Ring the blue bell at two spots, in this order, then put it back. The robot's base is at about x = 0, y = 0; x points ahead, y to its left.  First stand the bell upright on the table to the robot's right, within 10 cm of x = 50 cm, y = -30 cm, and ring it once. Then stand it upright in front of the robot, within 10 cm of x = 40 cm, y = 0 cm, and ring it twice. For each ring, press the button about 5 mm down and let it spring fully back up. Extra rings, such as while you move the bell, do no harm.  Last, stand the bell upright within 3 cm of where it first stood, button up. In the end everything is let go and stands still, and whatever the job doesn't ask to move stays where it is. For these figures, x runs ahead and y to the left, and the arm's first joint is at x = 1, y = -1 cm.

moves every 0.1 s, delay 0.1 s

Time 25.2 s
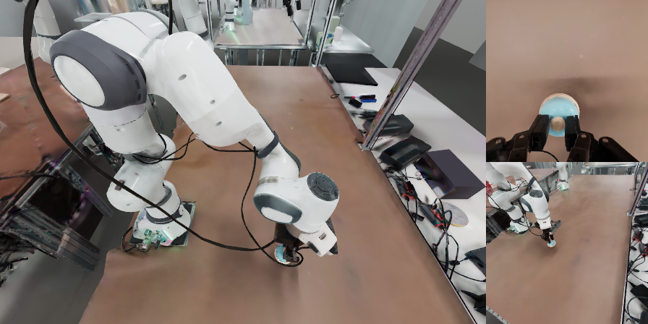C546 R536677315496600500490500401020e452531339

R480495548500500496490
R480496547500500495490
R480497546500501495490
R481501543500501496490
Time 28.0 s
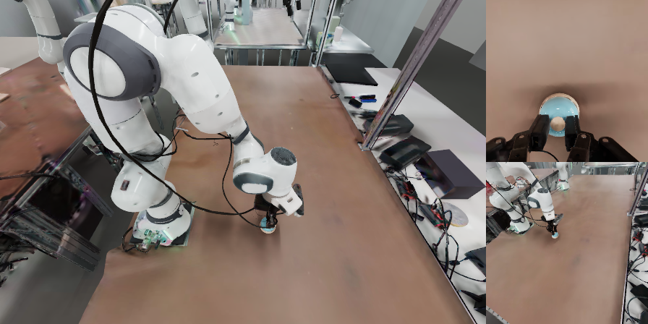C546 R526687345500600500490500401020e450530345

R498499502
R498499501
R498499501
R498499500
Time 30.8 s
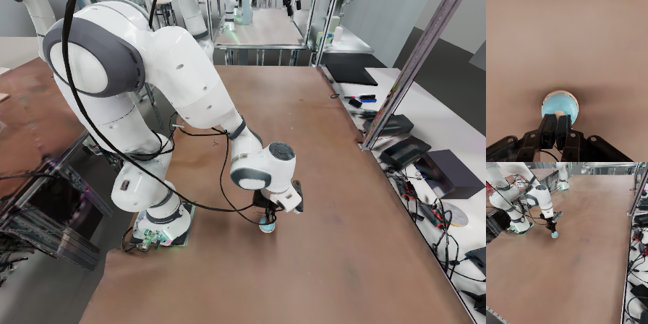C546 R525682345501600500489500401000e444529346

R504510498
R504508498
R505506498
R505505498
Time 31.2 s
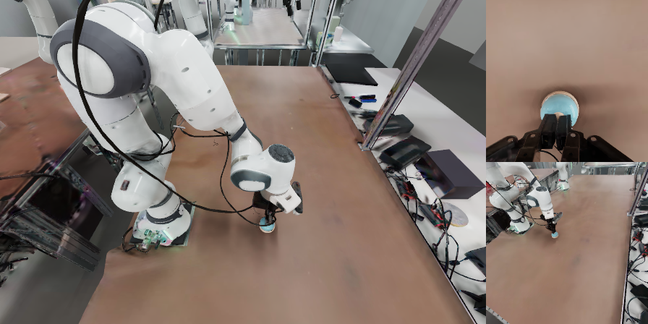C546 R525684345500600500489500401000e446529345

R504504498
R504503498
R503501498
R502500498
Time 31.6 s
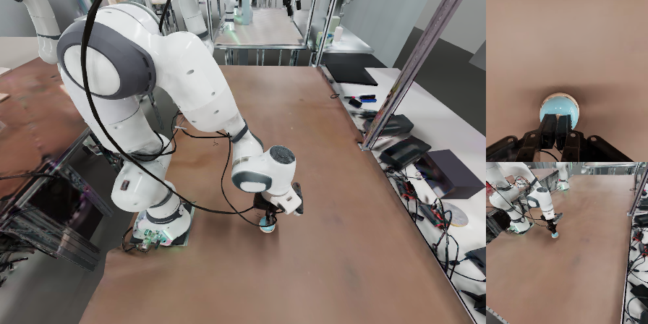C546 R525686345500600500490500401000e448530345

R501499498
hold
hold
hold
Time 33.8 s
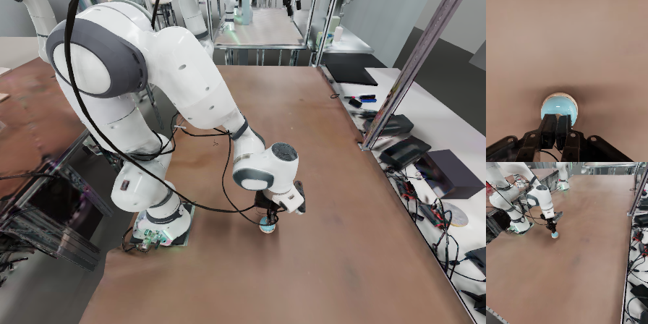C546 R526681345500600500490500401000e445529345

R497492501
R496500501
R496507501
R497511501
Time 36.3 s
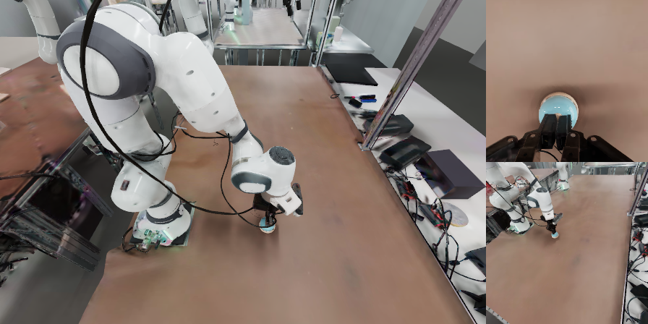C546 R525686345500600500490500401000e448530345

R500494501
R499488501
R499483501500500501536
R498478501500500501536
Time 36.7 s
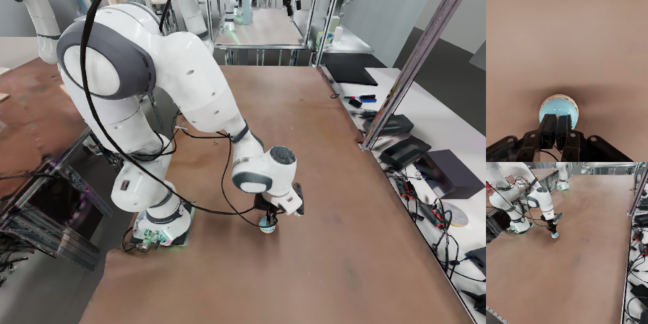C546 R526685345501600500490500401001e448529345

R497480501500500501533
R495483501500500501526
R493490501500500501519
R492496501500500502513
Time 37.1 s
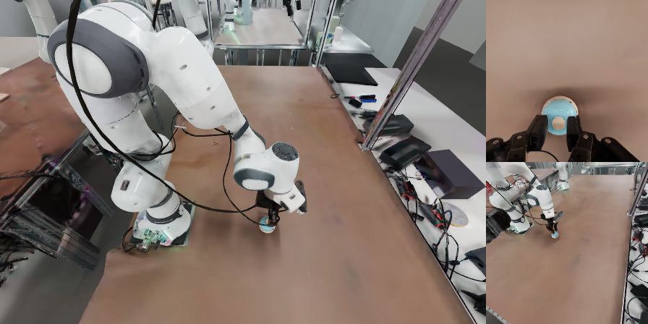C546 R528682345501600500490500401023e446529345

R492501501500500502506
R492505501
R492508501
R493510501
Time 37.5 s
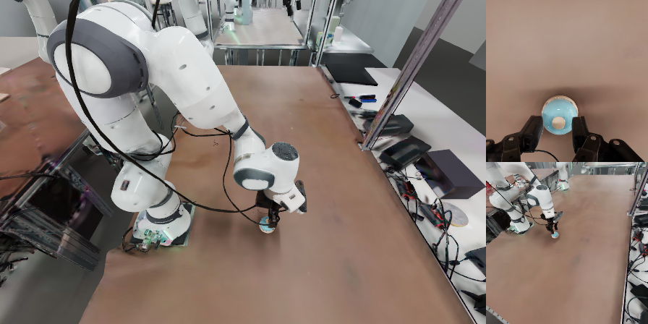C546 R527682345501600500490500401036e446529345

R495508501
R497508501
R498508501
R498507501
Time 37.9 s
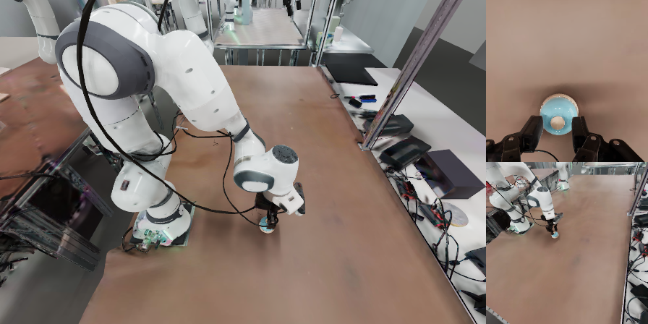C546 R526685345499600500490500401036e448529345

R498505501
R498503501
R498501501
hold
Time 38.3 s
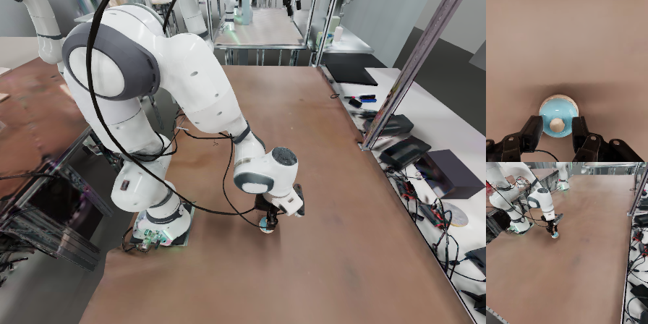C546 R526686345499600500490500401036e450530345

hold
R499499501500500499464
R498500501500500499464
R498500501500500500466
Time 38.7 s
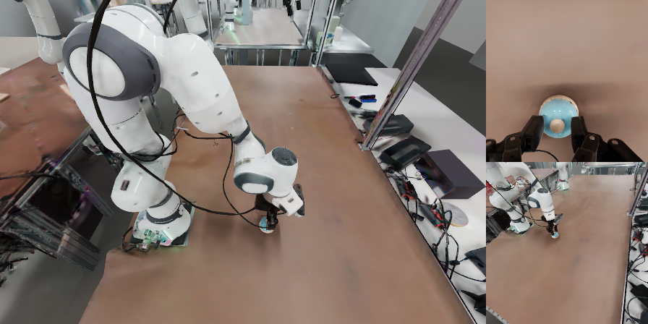C546 R526687345500600500490500401030e450530345

R497500501500500500473
R498499501500500500480
R498499501500500500480
R498499501500500500480
R498499501
R498499501
hold
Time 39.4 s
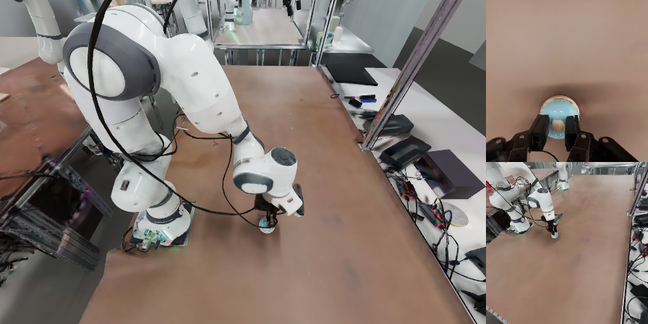C546 R526687345500600500490500401019e450530345

hold
hold
hold
hold
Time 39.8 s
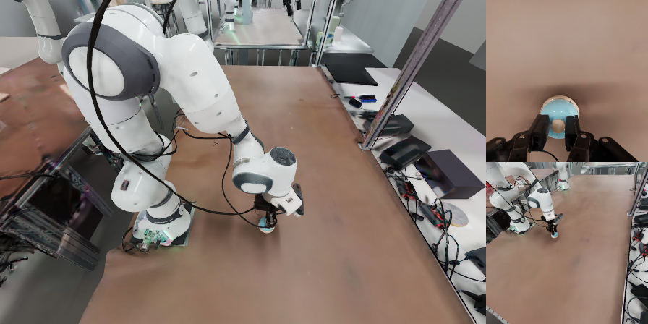C546 R526687345500600500490500400019e450530345

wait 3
R501494500
R501489500
R499480504
R497472509
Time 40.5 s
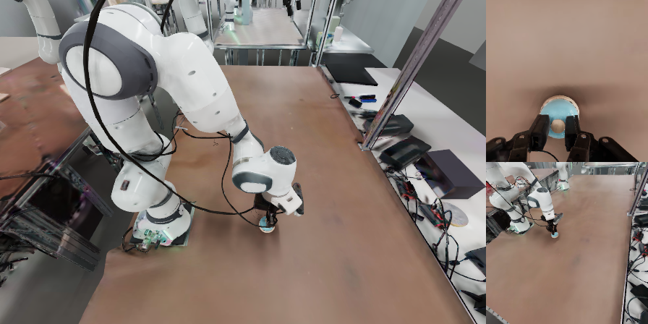C546 R526686345500600500490500400019e449530345

R492470521
R488471532
R485478540
R482484544
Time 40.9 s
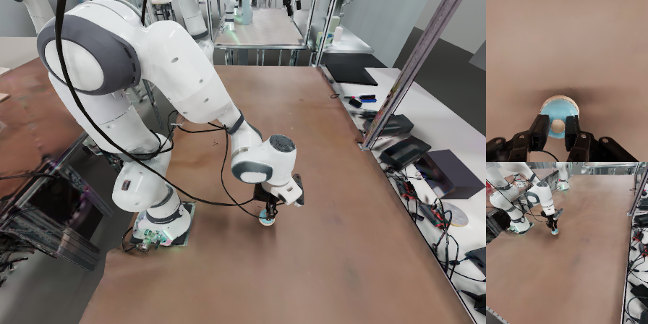C546 R526679349501600500491501400019e441528346

R482491544
R482495544
R483497543
R484498543
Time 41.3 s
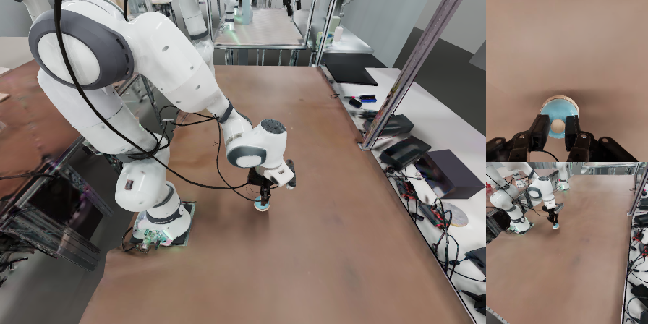C546 R521676363501600501491501400019e435527348

R485498544
R485497545
R485497544
R486497544
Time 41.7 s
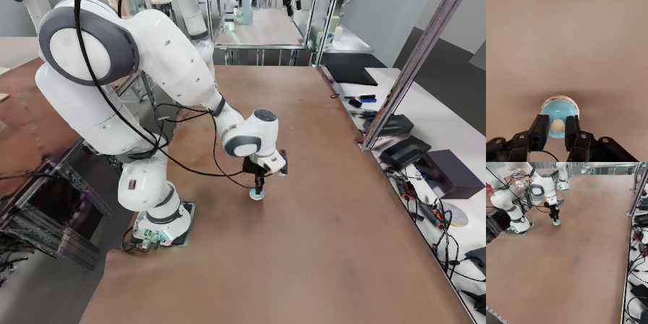C546 R517676377501600501491501400019e434527350

R487497544
R489497546
R490497547
R491498549
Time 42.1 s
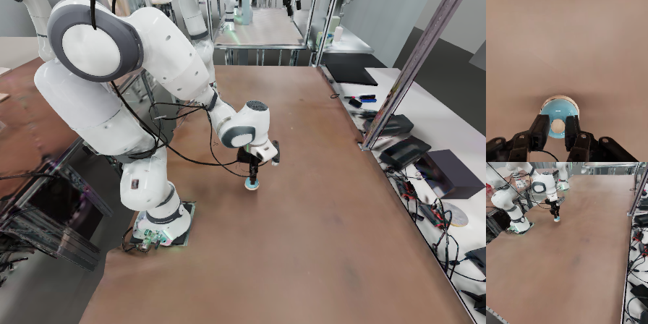C546 R511676392502600500491500400019e432528353

R490500550500502502490
R490502551499502503490
R490503551499502503490
R490504551499502503490
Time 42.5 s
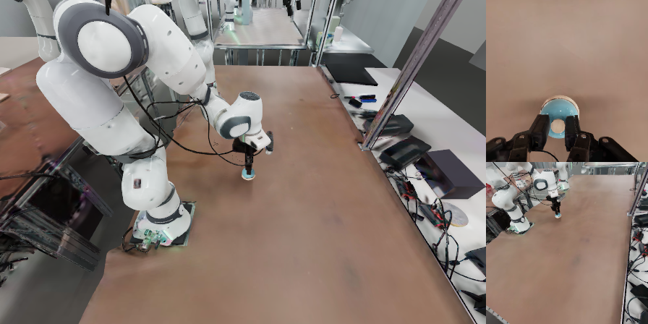C546 R507675405503600501491501400019e433528355

R491506550499501503490
R493509546498501503490
R494512542498501503490
R498511530498501503490
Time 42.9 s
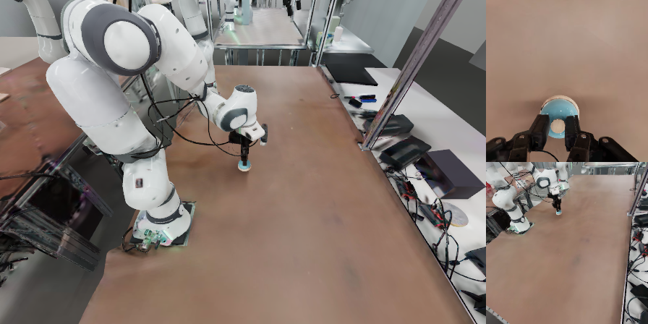C546 R503675419502600501490502401019e437528358

R500513525498501503490
R502515522
R503512517
R503514516
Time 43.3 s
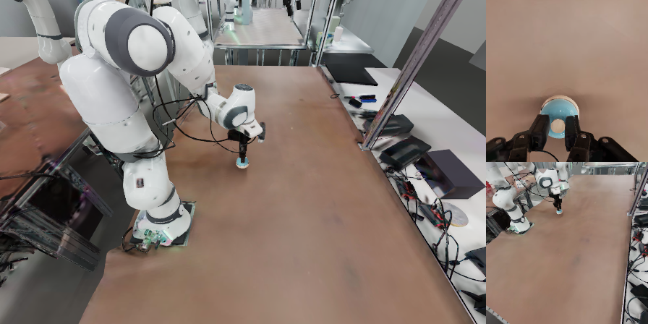C546 R501678425500600500489501401019e442530360

R504515515
R505513513
R505514512
R506513511
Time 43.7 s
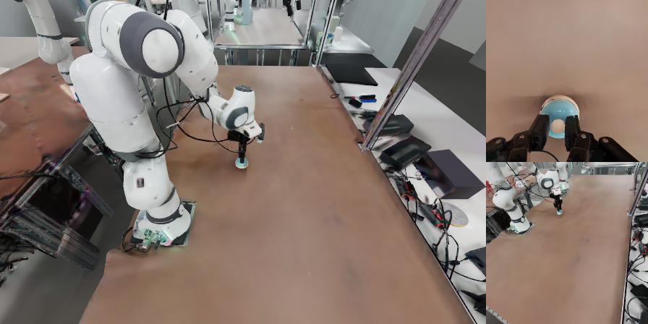C546 R500681427500600500489500401019e445530362

R506511509
R507512508
R507512507
R507511507
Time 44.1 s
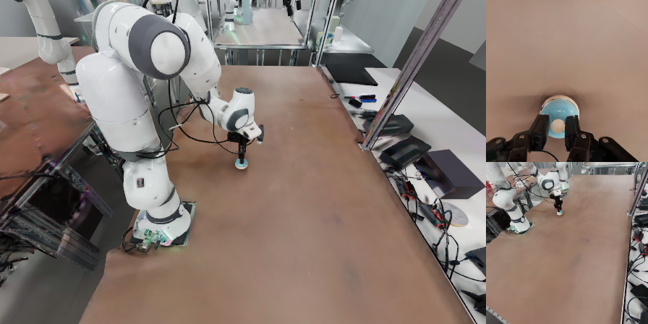C546 R499683428499600500489500401019e448531363

R508511506
R508511506
R509509506
R508508506
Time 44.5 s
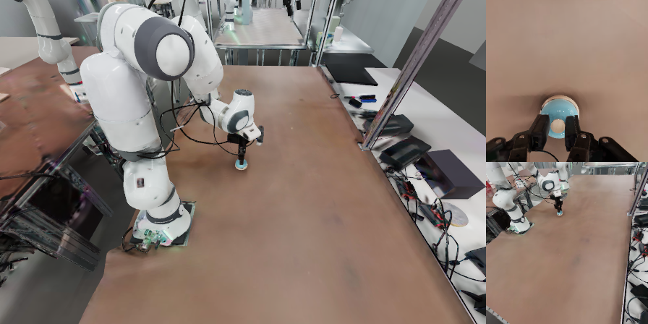C546 R499685428499600500489500401019e450532364

R508506506
R508505506
R508504506
R508504505
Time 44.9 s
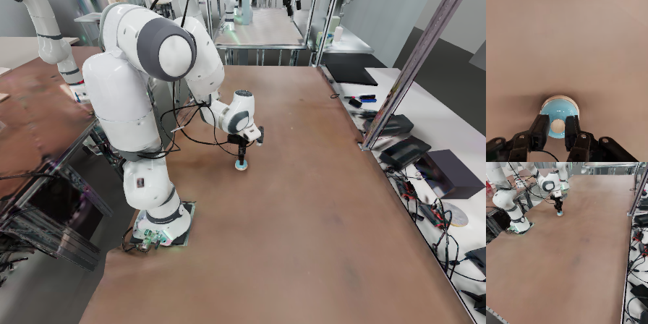C546 R499686428499600500489500401019e451532364

R507504505
R505504504
R502503502
hold
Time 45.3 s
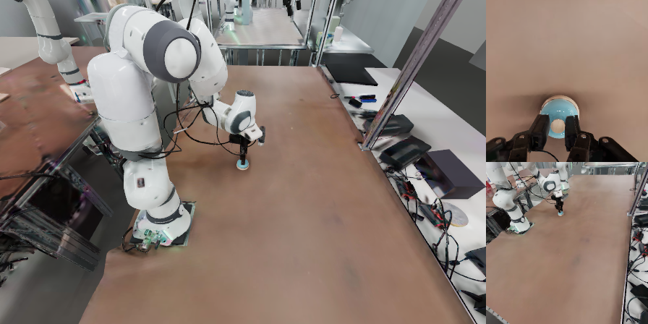C546 R501687429499600500489499401019e453533365

hold
hold
hold
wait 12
R499499499500500499540
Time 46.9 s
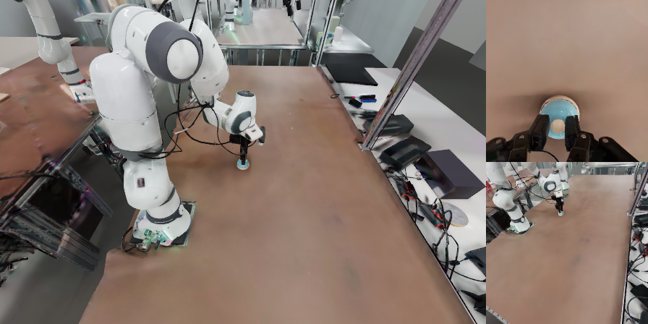C546 R501687430499600500489500401019e454533365

R500499499500500500540
R500498499500500500540
R502496501500500499537
R503490502501500499530
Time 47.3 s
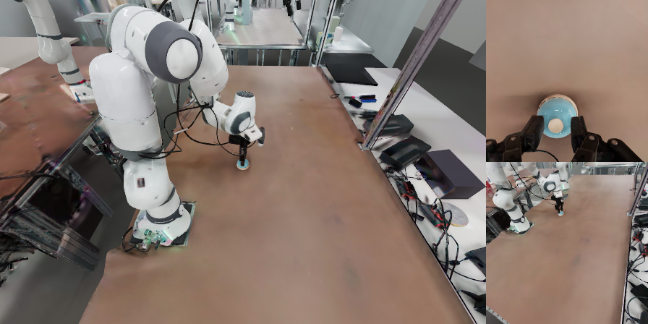C546 R501687429499600499489499401037e453533365

R502485502501500499523
R501475501500500500516
R499467501500500501509
R497458500
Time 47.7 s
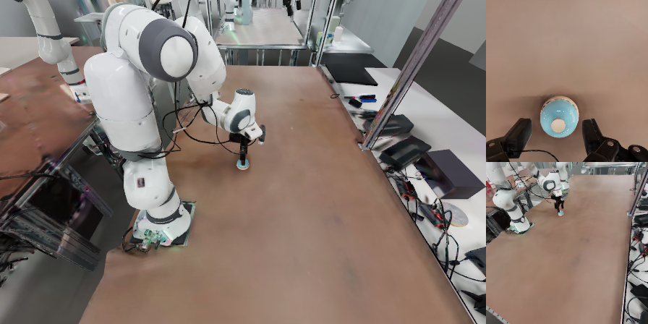C546 R502685430501600500488500401061e452532364

R498452500
R498452500
R498454501500497502500
R497461502500497502500
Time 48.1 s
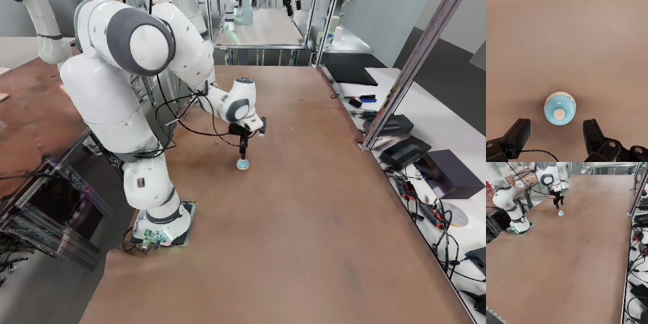C546 R502672429502600499487500401063e440529360

R496468503501497503500
R495477504501498503500
R495484505501498504500
R495490505501498504500
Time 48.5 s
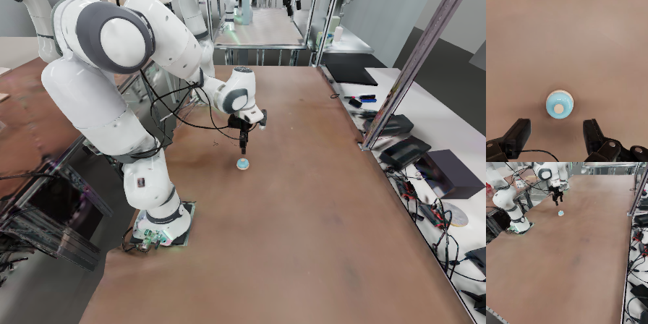C546 R503664428503600499487500401063e433528357

R495494506501497504500
R495495506501497504500
R495496506501497504500
R495496506501498504500
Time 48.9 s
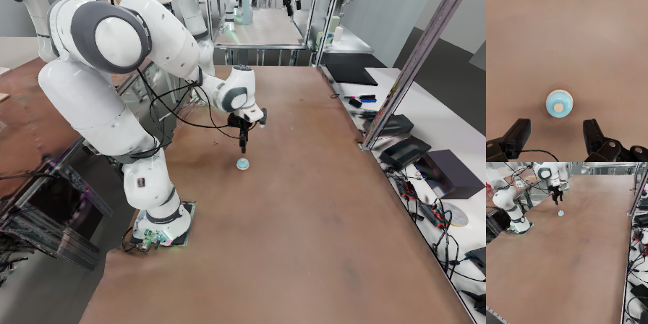C546 R502663428503600499488500401063e431528357

R497496506501498503500
R499497505
R499499503
hold
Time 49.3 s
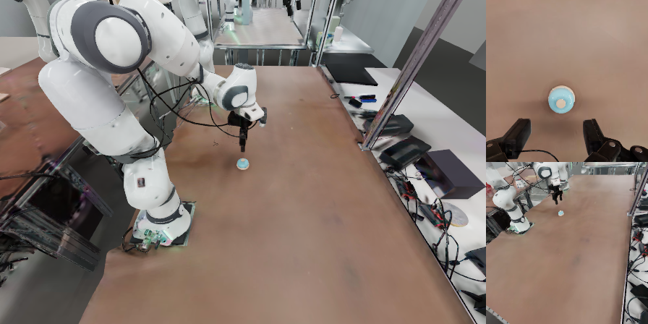C546 R501662429501600500489500401063e431528357

hold
hold
R501502499
R501502499
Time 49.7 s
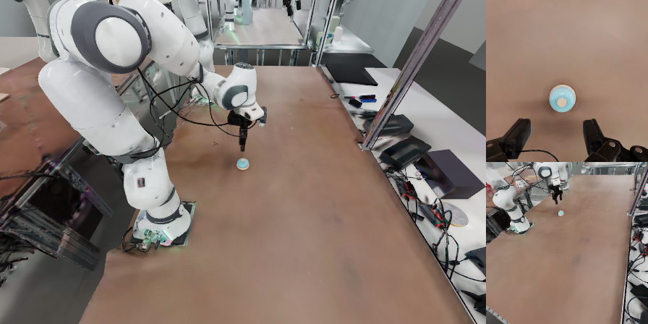C546 R501661430500600500490500401063e431528357

R501502499
R501502499
R501501499
hold
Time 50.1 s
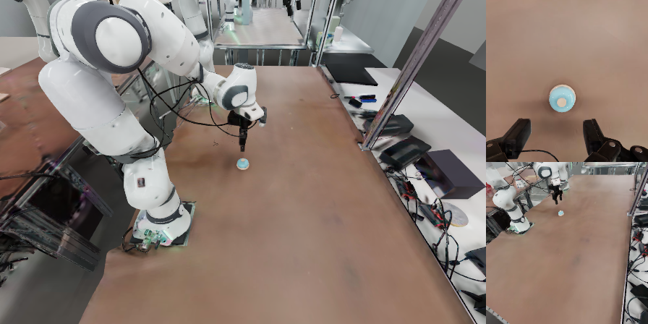C546 R501662430500600500490500401063e431528357

hold
hold
hold
hold
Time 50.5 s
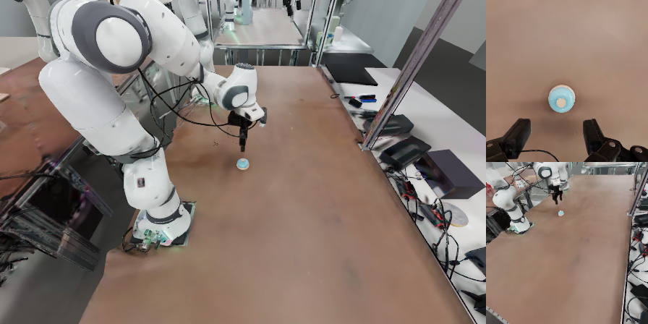C546 R501662430500600500490500401063e431528357

hold
hold
hold
hold
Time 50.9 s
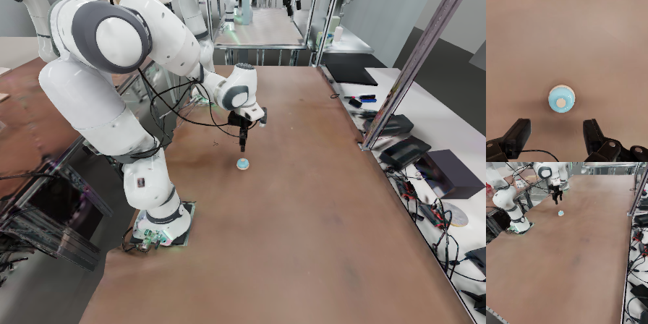C546 R501662429500600500489500401063e431528357

done
